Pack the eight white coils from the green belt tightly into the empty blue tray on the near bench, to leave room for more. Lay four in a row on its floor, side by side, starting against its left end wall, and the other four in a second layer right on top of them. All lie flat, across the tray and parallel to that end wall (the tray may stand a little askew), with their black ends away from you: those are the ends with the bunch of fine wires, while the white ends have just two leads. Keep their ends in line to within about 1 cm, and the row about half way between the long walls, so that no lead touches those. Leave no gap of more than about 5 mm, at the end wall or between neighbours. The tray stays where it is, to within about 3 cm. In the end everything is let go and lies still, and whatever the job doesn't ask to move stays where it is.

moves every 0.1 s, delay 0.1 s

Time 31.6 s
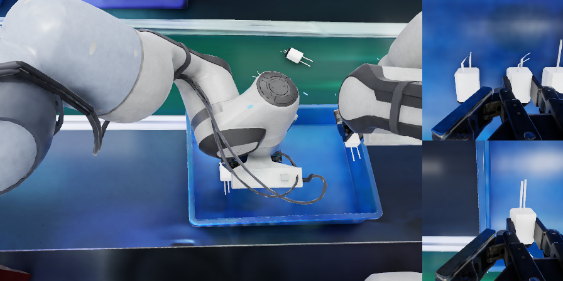C563 R585683348500600500400500493027e583551250 L531711336500600500400500493027e446574296

L504498502500500500516
L502498501500500500516
L499499501500500500516
L498500500500500501511
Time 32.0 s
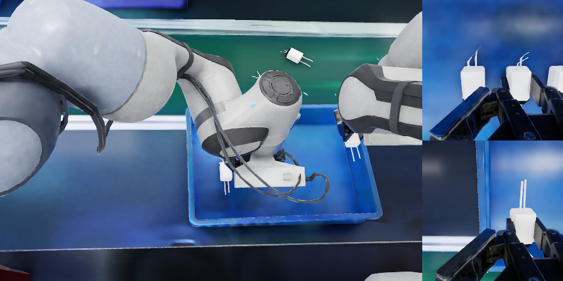C563 R585683348500600500400500493027e583551250 L533711337501600500400501493037e447575297

L497492499
L497484499
L498465499
L497446497
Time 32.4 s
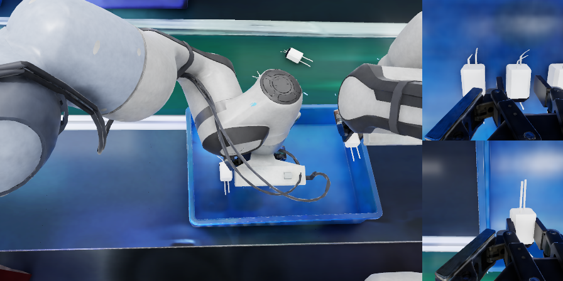C563 R585683348500600500400500493027e583551250 L533710338500600500400500493043e446574296

L489432499499504500500
L480424502499508500500
L454436514499521500513
L431452524498531500513
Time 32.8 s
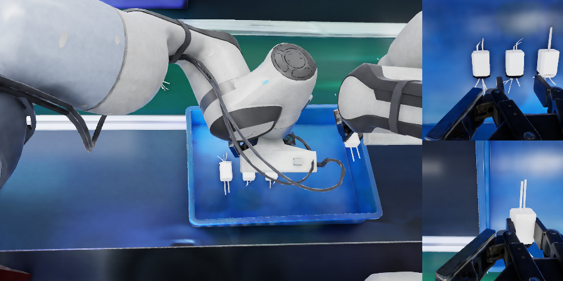C563 R585683348500600500400500493027e583551250 L533693340500600501400500497043e442568291

L414475532498541500513
L423491525498535501500
L425499525498539500500
L447501514498532499500
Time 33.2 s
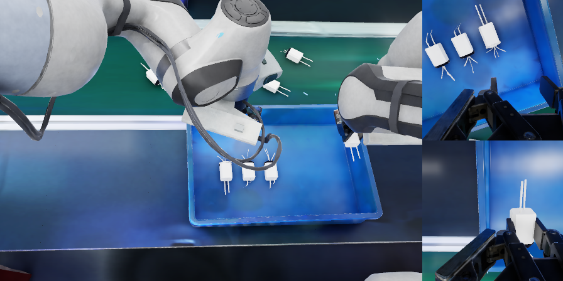C563 R585683348500600500400500493027e583551250 L512684352499600501405498532056e432561284

R493500498 L447500520498539498500
R493500498 L458499516499532498500
R485500495 L450497524499539498500e487493491
R487500495 L460497518499531498500e491494490
